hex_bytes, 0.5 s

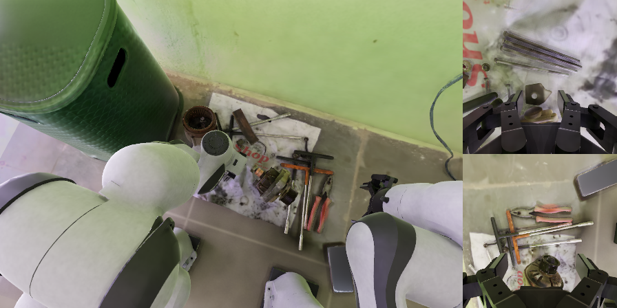R 326 586 -7, 1 100 3, -34 3 -94, 85. L -39 884 150, 0 100 1, -47 1 -88, 44. Camera 921, 0 98 21, 100 0 0

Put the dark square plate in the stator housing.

80080080080080080000080680380F8008008007A8
